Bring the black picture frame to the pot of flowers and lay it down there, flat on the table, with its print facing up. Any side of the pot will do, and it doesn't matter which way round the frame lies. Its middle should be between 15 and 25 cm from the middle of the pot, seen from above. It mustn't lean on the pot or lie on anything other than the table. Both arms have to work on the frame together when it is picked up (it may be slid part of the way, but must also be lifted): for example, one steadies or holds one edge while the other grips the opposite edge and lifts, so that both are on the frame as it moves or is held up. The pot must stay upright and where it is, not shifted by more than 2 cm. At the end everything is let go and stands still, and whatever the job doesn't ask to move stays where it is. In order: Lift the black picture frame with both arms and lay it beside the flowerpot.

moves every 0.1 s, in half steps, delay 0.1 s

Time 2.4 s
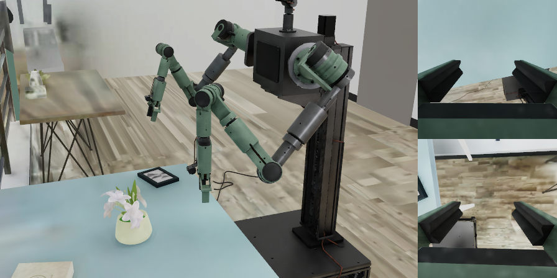C520 R432683799474596488469503595077e484666838 L492687610498600503500497600077e547655592 E500548

L397528699507564509500e426462554
L414532705507562509500e426458559
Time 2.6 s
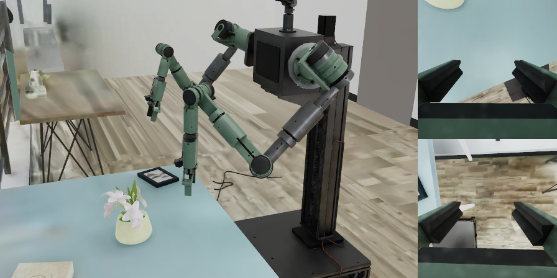C520 R432683799474596488469503595077e484666838 L483690626497600506517495598077e541652596 E500548

L433538705506560508500e428452564
L448542694504556508500e432448565
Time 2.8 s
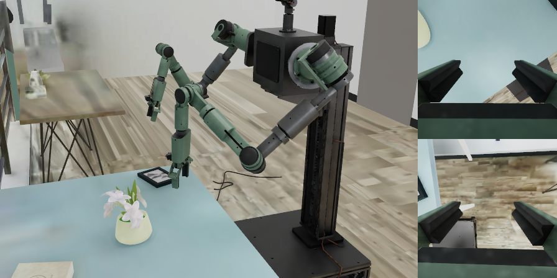C520 R432683799474596488469503595077e484666838 L475694648496599509540493591077e533647602 E500548

L460544671501550509500e438448567
L470542644499542508500e448450562
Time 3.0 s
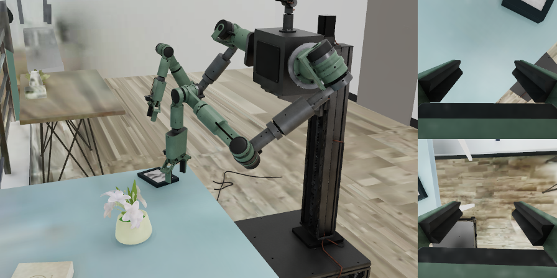C520 R432683799474596488469503595077e484666838 L470699668495599511558494581077e527642609 E500548

L477538613497534508500e458454557
L479532584497526508500e469462546
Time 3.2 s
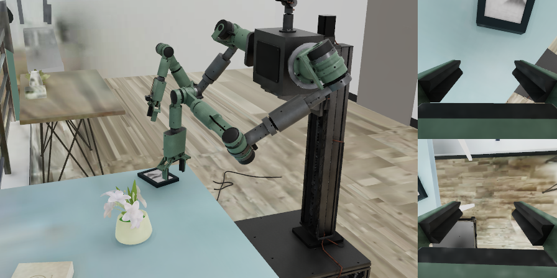C520 R432683799474596488469503595077e484666838 L467703682494599512569496572077e521637615 E500548

L484526558497520508500e478472537
L491514533499512504500e488484521
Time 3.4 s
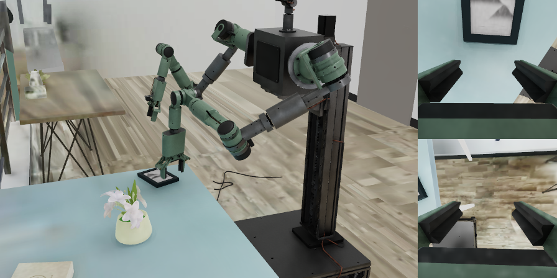C520 R432683800474596488469503595077e484666838 L465707692492599511577499564077e518633620 E500548

L496504511e495492509
hold
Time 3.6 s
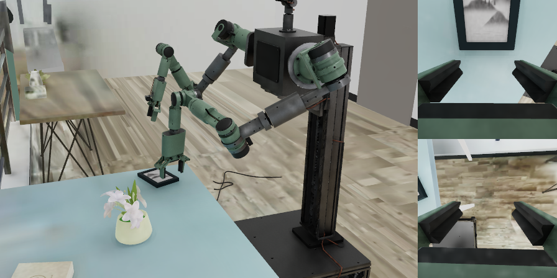C520 R432683800474596488469503595077e484666838 L464708693492599511578499563077e517632622 E500548

hold
hold
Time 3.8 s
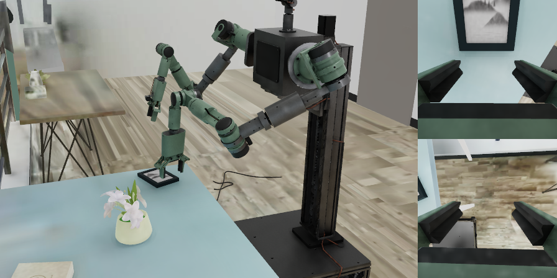C520 R432683800474596488469503595077e484666838 L464708693492599511578499563077e517632622 E500548

hold
R499502496500498500500e501500498
R498506482501488498500e496500492
R496510464501476498500e490498486
R493512447503466499500e486496480
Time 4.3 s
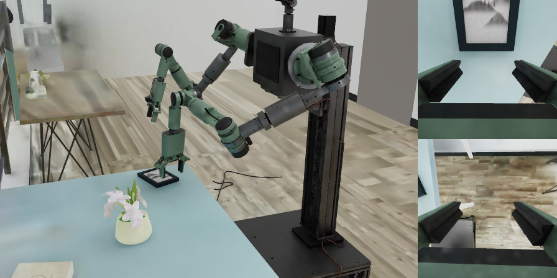C520 R432684798476596488463503593077e484666837 L464708693492599511578499563077e517632622 E500548

R494516432503458497500e481494470
R494518420504450495500e477492464
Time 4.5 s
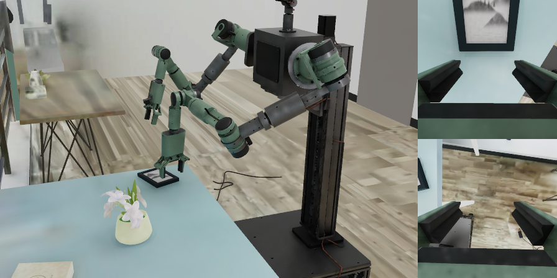C520 R431686792479597485450502587077e483665835 L464708693492599511578499563077e517632622 E500548

R496520409503442497500e473490461
R499522402503436497500e473488457
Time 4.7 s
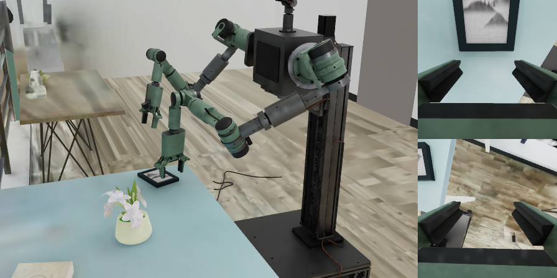C520 R430688783483597483433502575077e480664831 L464708693492599511578499563077e517632622 E500548

R502526399503434497500e472486454
R504526399503432499500e472484454
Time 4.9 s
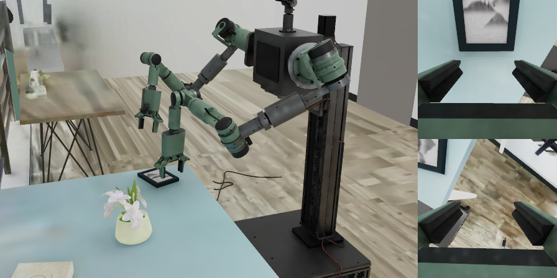C520 R430692770491598481414502550077e476663825 L464708693492599511578499563077e517632622 E500548

R508526399503430499500e471480451
R509528403504432499500e471478451
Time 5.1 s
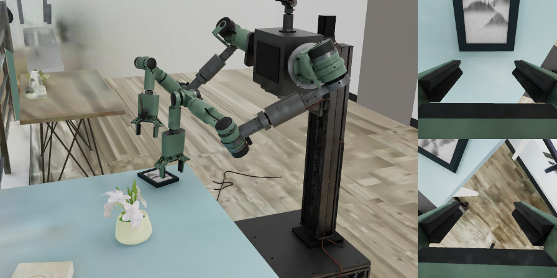C520 R431695759496598480403502525077e473661820 L464708693492599511578499563077e517632622 E500548

R509528410504434501500e471476451
R509526420504438501500e475476457
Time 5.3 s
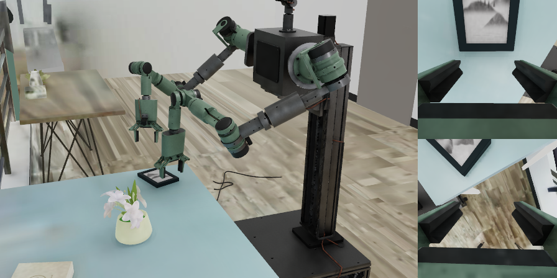C520 R432697752500598481400501506077e471659817 L464708693492599511578499563077e517632622 E500548

R510528429504440501500e475476457
R506526441504446501500e478476460
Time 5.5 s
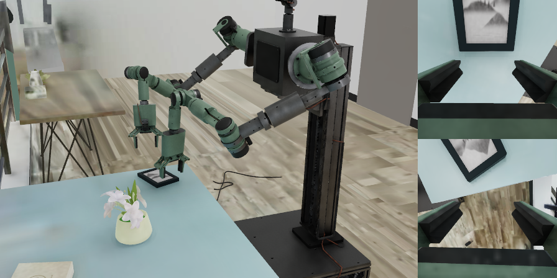C520 R433700743504599483402501482077e468656812 L464708693492599511578499563077e517632622 E500548

R504524446504450501500e479476463
R501522456503456503500e482478468
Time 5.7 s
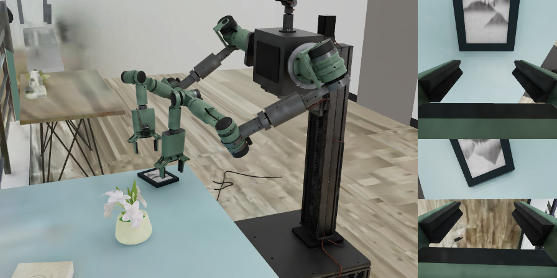C520 R434704736507599487409501458077e465653807 L464708693492599511578499563077e517632622 E500548

R499518466501464503500e486480474
R499514474502472501500e488484479
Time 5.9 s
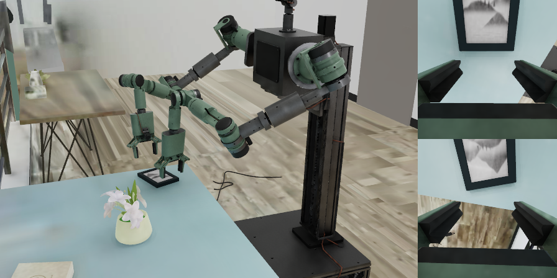C520 R434706733508599488415500448077e464652805 L464708693492599511578499563077e517632622 E500548

R498510482502480501500e491486482
R499506491502490501500e495492490
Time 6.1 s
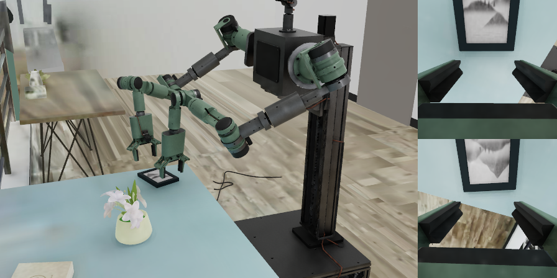C520 R433707731509599490420501440077e463650803 L464708693492599511578499563077e517632622 E500548

R499502496e497496497
hold
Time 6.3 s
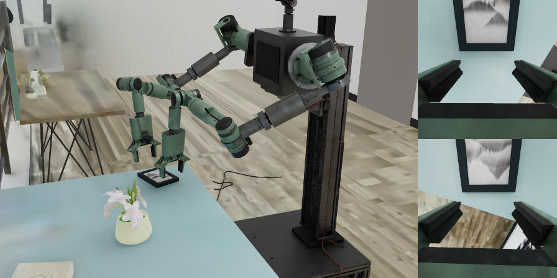C520 R433708730509599491422501438077e462649802 L464708693492599511578499563077e517632622 E500548

hold
hold
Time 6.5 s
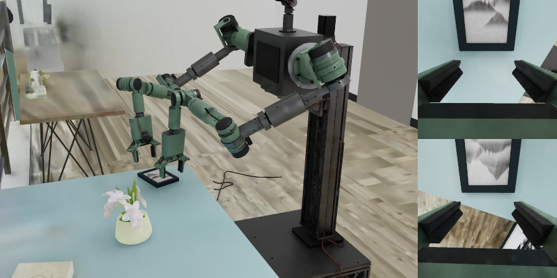C520 R433708730509599490422501437077e462649801 L464708693492599511578499563077e517632622 E500548

hold
R500510500 L500508500
R501520498 L497518501
R503524499 L497524501
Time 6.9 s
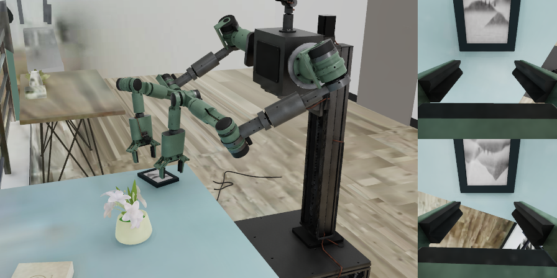C520 R433709729509599490422500438077e463649801 L464709693492599511578499563077e517632622 E500548

R503526499 L497526501
R500526500 L498526499
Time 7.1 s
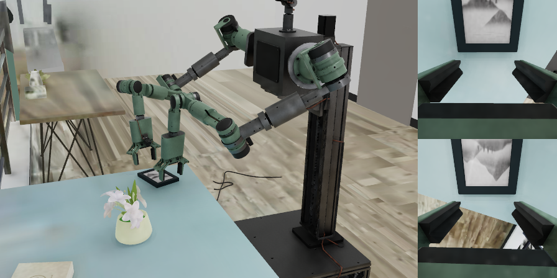C520 R433711729509599490422500437077e463650802 L463711693492599511578499563077e518633623 E500548

R500524500 L500524500e499498497
R500524500 L500524500e499496497
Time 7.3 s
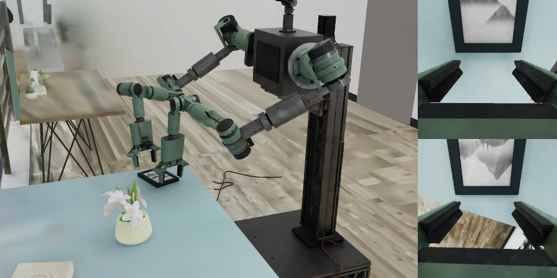C520 R433714729509599490422500437077e464651802 L464714694492599511578499562077e518634623 E500548

R500526500 L501524498
R503520499 L497520501
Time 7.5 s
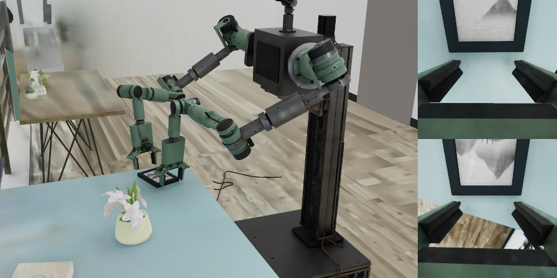C520 R433717729509599490422500437077e465652802 L463717694492599512578499563077e518634623 E500548

R503516497 L497516503
R506510494 L495508509
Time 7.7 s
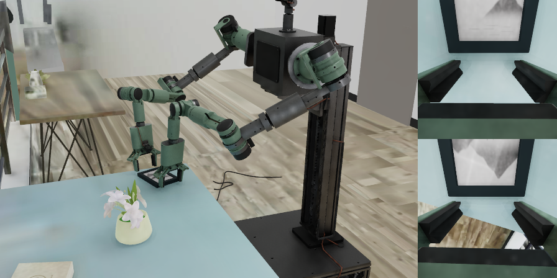C520 R434719728509599490422501438077e465652802 L463719694492599511578499563077e518634624 E500548

R508506490 L492506510
R508502490 L492502510
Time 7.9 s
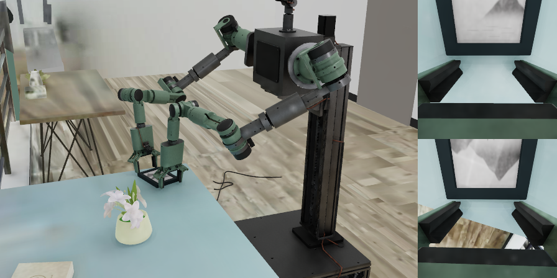C520 R435719727509599490422501437077e466653801 L462720694492599511578499563077e518634625 E500548

R507500492 L494500511e490482505
R505500493 L495498509e489480502
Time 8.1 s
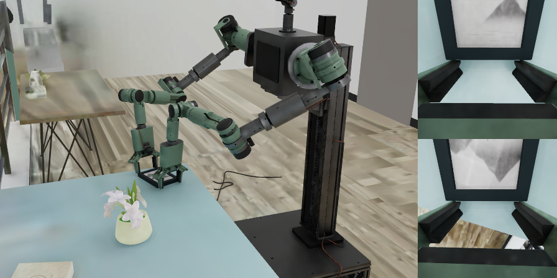C520 R435720727508599491422501437077e466653801 L462720695492599511578499563077e518634626 E500548

R506500494 L494498506
R506496496e508506494 L495494507
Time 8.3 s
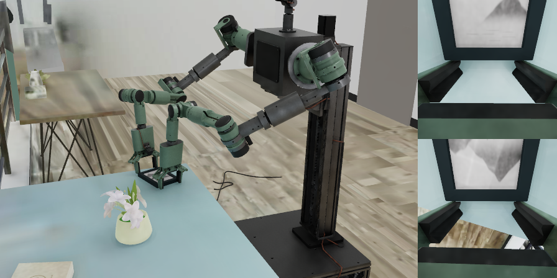C520 R435720727508599491422501438077e466653800 L462721695493599510578499563077e517632626 E500548

R504492495 L495490507
R504484495 L497482503
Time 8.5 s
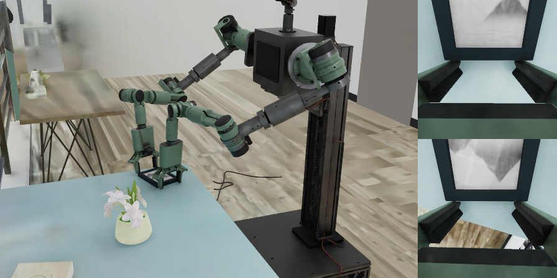C520 R435720727508599492422501438077e467653800 L462720695493599510578499563077e517631626 E500548

R503476497 L496474505
R503472497 L496472505
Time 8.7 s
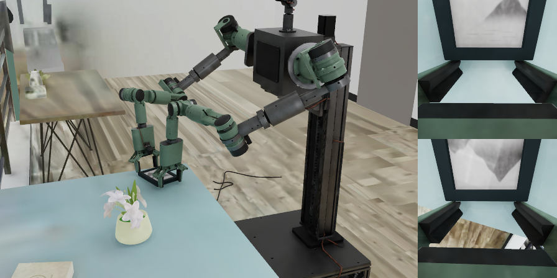C520 R435718728508599492421501438077e467653799 L462719695493599510578499562077e516631626 E500548

R503470497 L496470505e487474489
R504472495 L494470504e485472488
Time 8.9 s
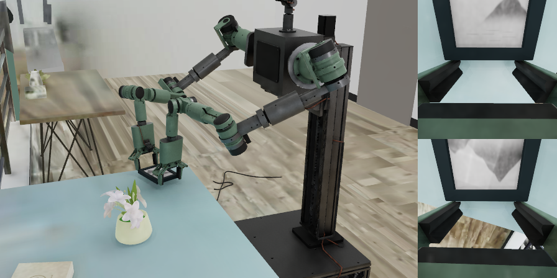C520 R435715728508599492422501438077e466652799 L462716695493599510578499562077e515629625 E500548

R504474495 L495472502
R504472495 L496472505
